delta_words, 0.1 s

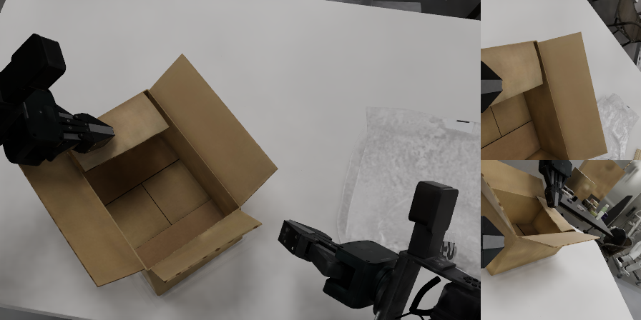R 63 722 276, -72 37 59, 63 69 34, 0. L -182 723 412, 66 70 25, 34 2 -94, 0. Camera 849, 0 89 46, 100 0 0

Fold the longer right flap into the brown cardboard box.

R left 42 up 8 near 38 tipaway 2 cw 1 tipright 6 L down 6 near 4 tipnear 1
